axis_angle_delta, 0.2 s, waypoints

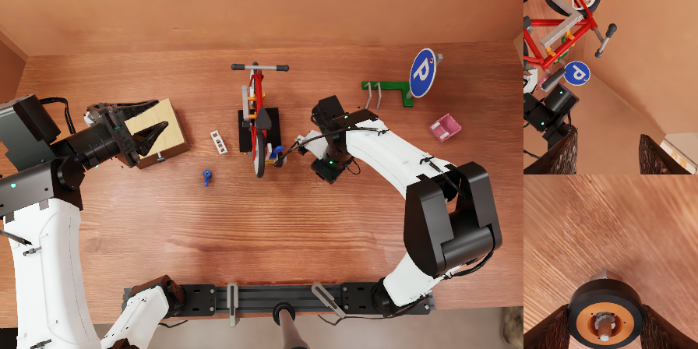R 314 -139 42, 0 0 -100, 73 -68 0, 43. L 326 215 331, 65 -70 -30, 58 20 79, 41. Camera 60 23 786, 32 2 -95, -1 -100 -2

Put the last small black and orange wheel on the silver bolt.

right position: 0.1 -0.1 -1.1; rotation: 0.20 0.21 -0.96 0.3; gripper: 3.7
left position: 0.0 0.0 0.0; rotation: -0.72 0.13 0.68 0.4; gripper: 4.2
